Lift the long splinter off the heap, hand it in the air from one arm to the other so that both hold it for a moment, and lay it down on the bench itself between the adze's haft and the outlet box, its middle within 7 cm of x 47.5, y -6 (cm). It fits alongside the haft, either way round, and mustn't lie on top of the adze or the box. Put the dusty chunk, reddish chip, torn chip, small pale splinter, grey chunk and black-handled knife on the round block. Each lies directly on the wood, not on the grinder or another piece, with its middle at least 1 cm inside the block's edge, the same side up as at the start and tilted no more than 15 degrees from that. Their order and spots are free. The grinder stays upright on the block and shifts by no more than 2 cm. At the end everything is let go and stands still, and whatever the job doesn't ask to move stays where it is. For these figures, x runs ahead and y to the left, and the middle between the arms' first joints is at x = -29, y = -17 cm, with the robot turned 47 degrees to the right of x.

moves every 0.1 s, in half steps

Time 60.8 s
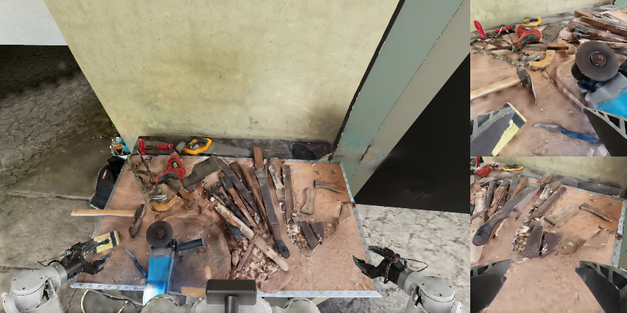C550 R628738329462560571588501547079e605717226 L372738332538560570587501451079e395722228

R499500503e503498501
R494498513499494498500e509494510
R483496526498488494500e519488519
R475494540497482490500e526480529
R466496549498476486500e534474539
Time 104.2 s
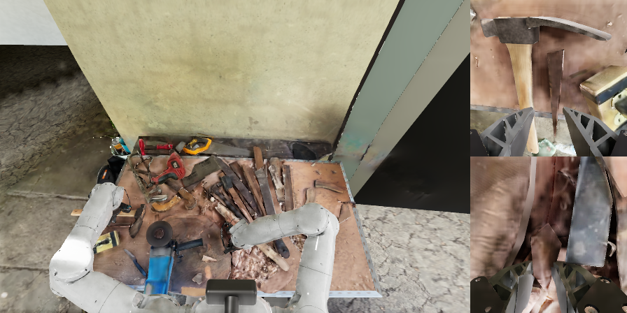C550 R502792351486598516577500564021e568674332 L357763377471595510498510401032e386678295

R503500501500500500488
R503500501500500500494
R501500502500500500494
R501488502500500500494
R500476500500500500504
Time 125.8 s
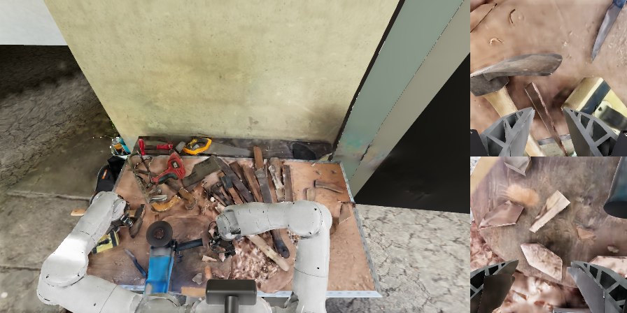C550 R488773341483598489445500583062e557659328 L367769366482598508460500408032e385671289

L549532411481538481500e498472467
L554530400480534477500e500474466
L556528395479528475500e499476465
L556524395481524475500e500480466
L554516402483520474500e500484466
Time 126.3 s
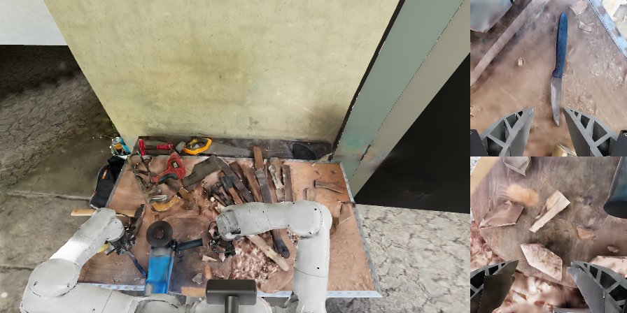C550 R488773341483598489445500583062e557659328 L381777340505600492436497423032e385665281

L550510414486514477500e499488471
L538506437490510482500e500490479
L523502461494506489500e501494489
L508500485e501496496
L503498497
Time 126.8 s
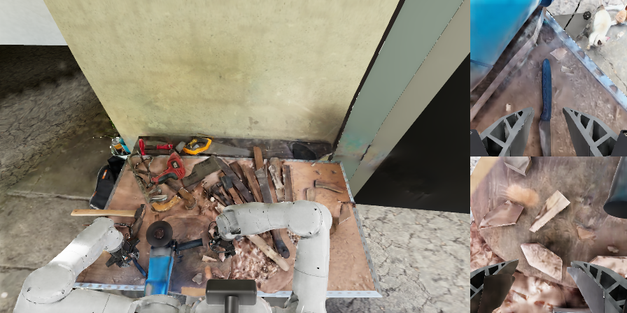C550 R488773341483598489445500583062e557659328 L388778329515598486431500427032e385664277

hold
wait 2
L502512499
L502524499499498498500
L505530496
L503530497
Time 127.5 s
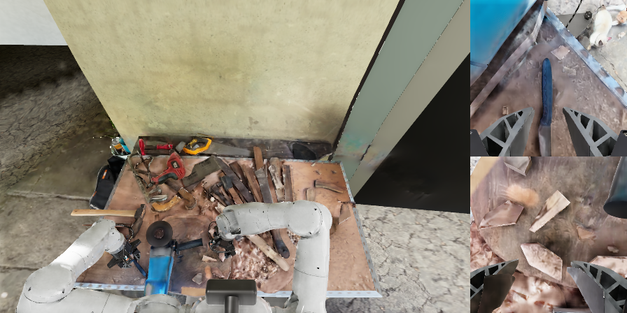C550 R488773341483598489445500583062e557659328 L389782329515598486432500427032e384666278

L504530499500496500500
L504532499
L503524497
L501520497
L500522500
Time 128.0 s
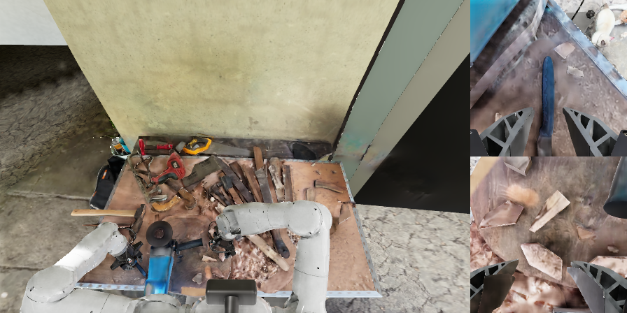C550 R488773341483598489445500583062e557659328 L389788328515598486433500426032e382671278

L500518500
L500512500
L500506500500500500494
L499504498500500500494
L499502498500500500488
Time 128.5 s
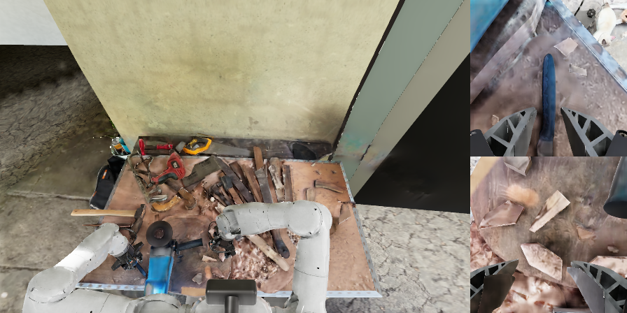C550 R488773341483598489445500583062e557659328 L389790329515598486433500426025e382673278

L499502498500498500488
L501502497500498500488
L501502497500500500490
L501502497500500500491
L502502499499500498494
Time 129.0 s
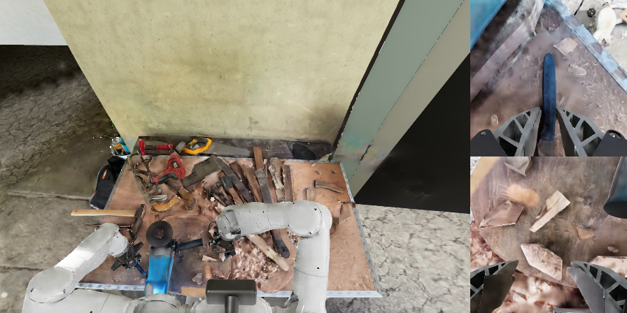C550 R488773341483598489445500583062e557659328 L389790329515598486433500426017e382673278

L502502499499500498494
L501490497500500500504
L501478497
L498478501
L497476503
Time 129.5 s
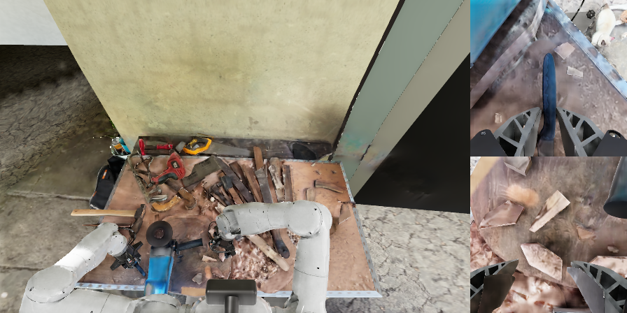C550 R488773341483598489445500583062e557659328 L389787328515598486433500426017e383670278

L500472500
L499468503
L499468503
L497468503
L496470501
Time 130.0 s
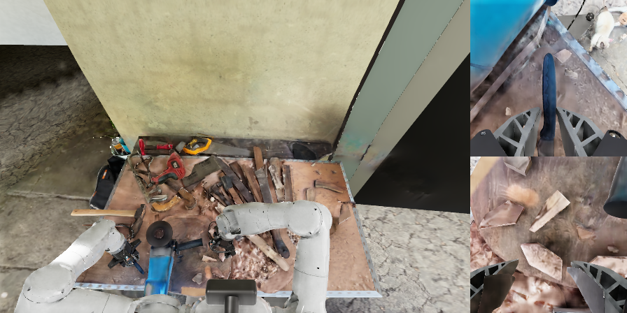C550 R488773341483598489445500583062e557659328 L390780328516598486433500426017e385664277

L498470501
L498468501
L496468501
L496468499
L497468499
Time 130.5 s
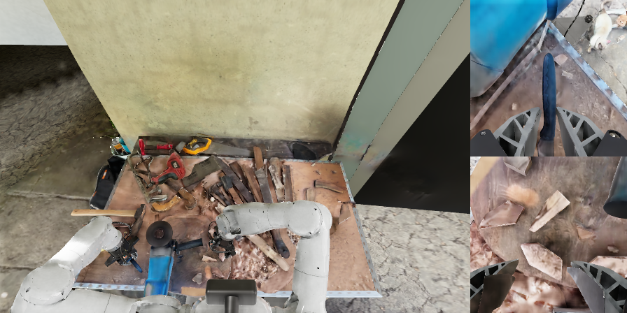C550 R488773341483598489445500583062e557659328 L390772328516598486433500426017e387659276

L498468501
L498482501
L496494501
hold
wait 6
L497490511501498502500e504494505
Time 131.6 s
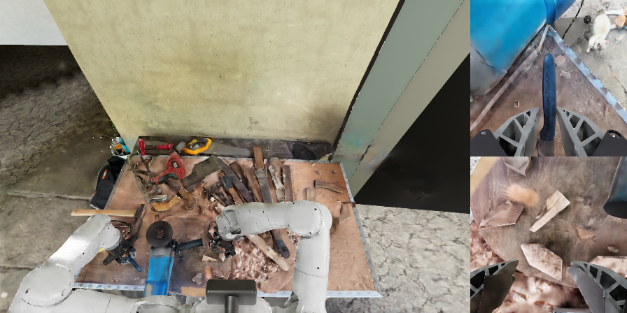C550 R488773341483598489445500583062e557659328 L389769328515598486433500426017e388656275

L488464542505492509500e516480516
L484432581510486518500e528464529
L497406613514486523500e541456541
L527392628513486521500e553454552
L562392627511488515500e560456560
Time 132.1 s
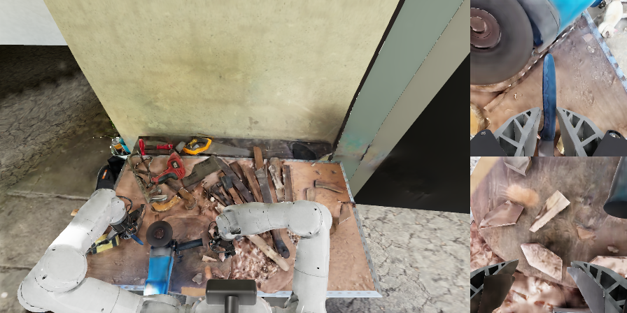C550 R488773341483598489445500583062e557659328 L392748353502600496444498417017e398647285

L592404615509492510500e564462561
L608424593508496504500e560472554
L601446566e548482543
L566470535500500500500e530492528
L528490514e513498513
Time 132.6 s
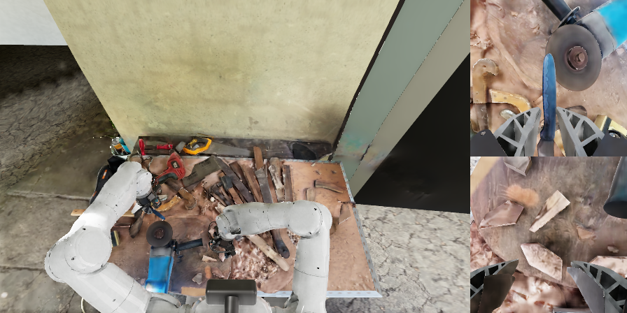C550 R488773341483598489445500583062e557659328 L413733370500600500447500415017e410641295

L505500503
hold
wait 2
L515512506501496496500e502504508
L550542517500488487500e509512529
L588580530498476482500e518524555
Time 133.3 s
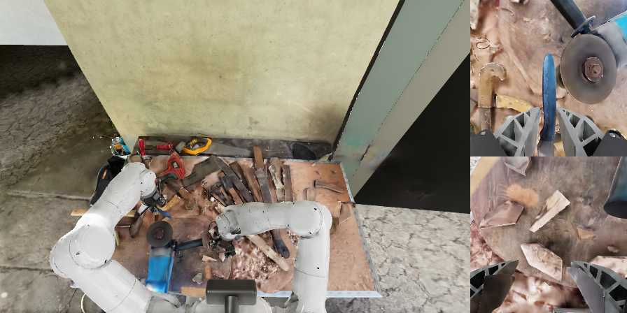C550 R488773341483598489445500583062e557659328 L421738373506600501454504411017e411643300

L612612535497464478500e527538575
L621634528493458479500e531550582
L609642511489456485500e533560582
L591638496488460489500e530562572
L565614485488468495500e524554555
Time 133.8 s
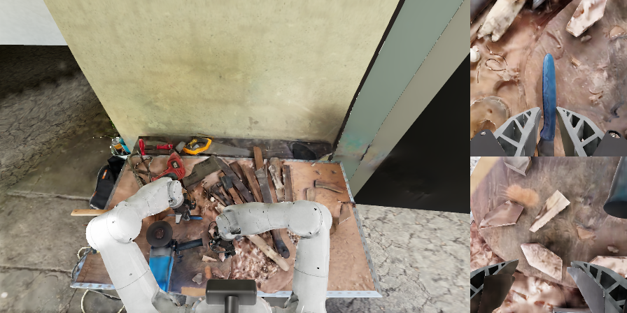C550 R488773341483598489445500583062e557659328 L447770379521598501492503400016e418655318

L539574483491480499500e515536533
L516530491496494499500e506516513
L503506497
hold
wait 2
L500512500
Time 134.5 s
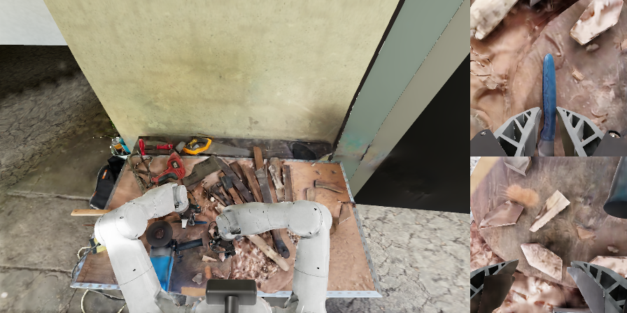C550 R488773341483598489445500583062e557659328 L451777377521598499497500400016e420659322

L501524502
L500528500
L500518500
L500512500
L499506503500500500516
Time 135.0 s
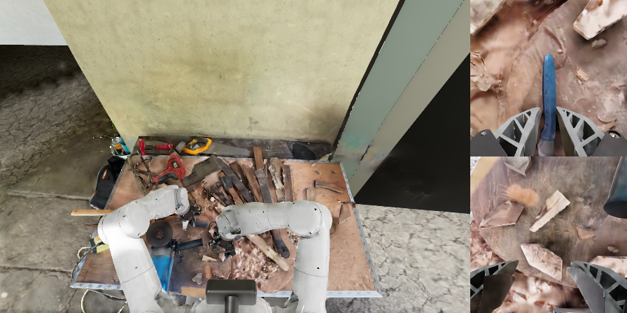C550 R488773341483598489445500583062e557659328 L451782377521598499497499400019e420662323

L498502501500500500516
L500500500500500500510
hold
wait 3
L500488500
L500476500
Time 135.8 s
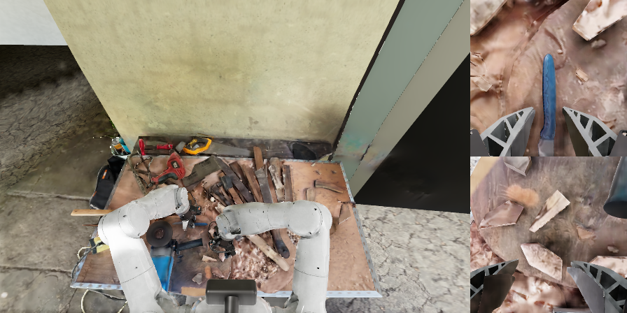C550 R488773341483598489445500583062e557659328 L451781377521598499497499400031e421662323

L498470501
L498470501
L498470501
L498470501
L498470501
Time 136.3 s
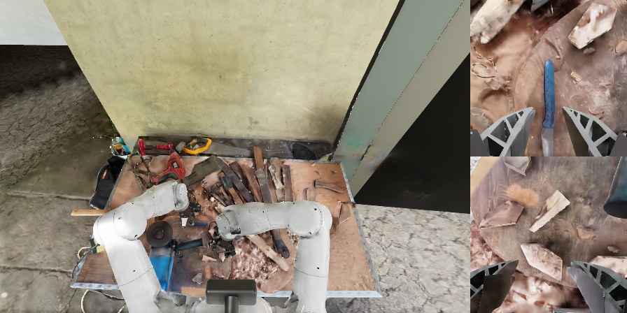C550 R488773341483598489445500583062e557659328 L451773377521598499497499400031e420657320

L498468501
L498468501
L498470501
L497482499
L497494499
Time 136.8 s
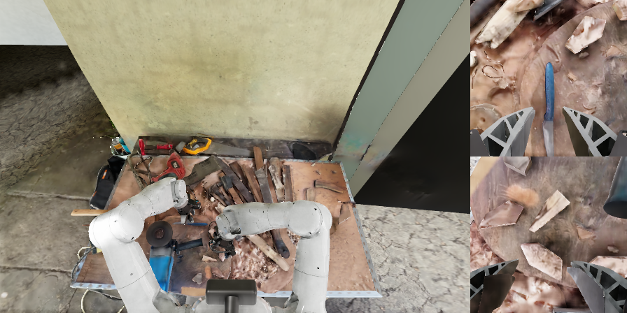C550 R488773341483598489445500583062e557659328 L451767377521598499497500400031e420654318

hold
hold
hold
hold
hold
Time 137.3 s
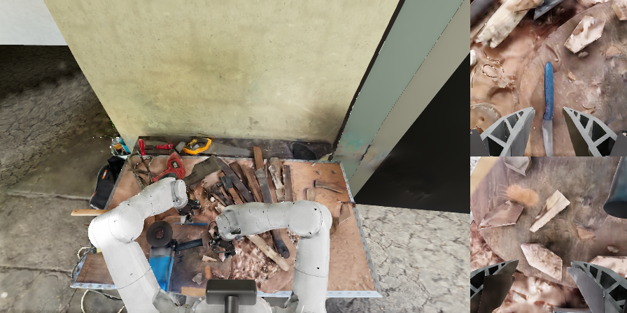C550 R488773341483598489445500583062e557659328 L451767377521598499497500400031e420654318

hold
hold
hold
hold
hold
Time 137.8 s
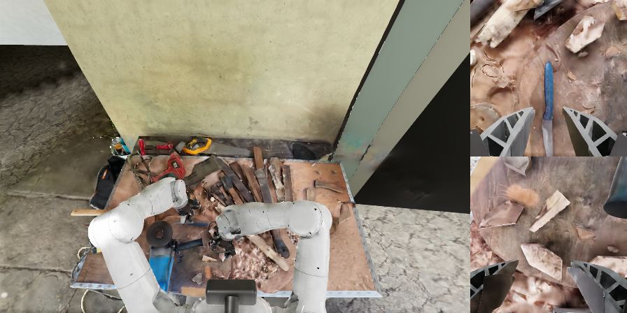C550 R488773341483598489445500583062e557659328 L451767377521598499497500400031e420654318

hold
hold
hold
hold
hold
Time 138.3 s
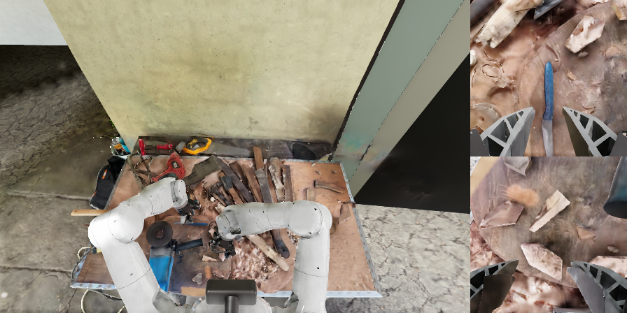C550 R488773341483598489445500583062e557659328 L451767377521598499497500400031e420654318

done
